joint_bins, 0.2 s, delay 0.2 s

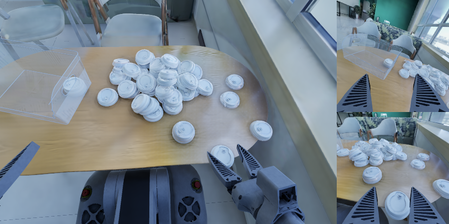R joints -131 -13 24 -155 21 -40 11, 364 -281 69, 81 14 -56, 18 -98 1, 90. L joints 141 -16 -8 -168 -17 32 -11, 358 250 186, 93 -2 -35, 10 -94 32, 119. Camera 254 -87 545, 48 -5 -88, -6 -100 3

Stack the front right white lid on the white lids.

128 128 128 128 128 128 128 194 128 128 128 128 128 128 128 253
